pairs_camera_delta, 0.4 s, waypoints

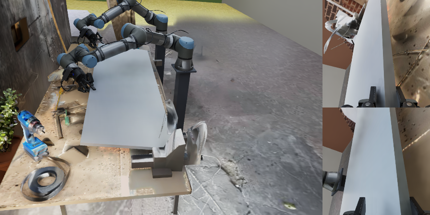R -504 -511 2138, 67 71 -22, -63 70 32, 59. L -404 -99 1506, 67 67 -32, -56 74 37, 28. Camera 804, 6 -85 -53

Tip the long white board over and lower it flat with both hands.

R: position x=-2 y=+8 z=+7 rotation rx=+0.3 ry=+0.1 rz=+0.0 grip=-1 | L: position x=-3 y=+8 z=+5 rotation rx=+0.0 ry=+0.8 rz=-0.8 grip=-27
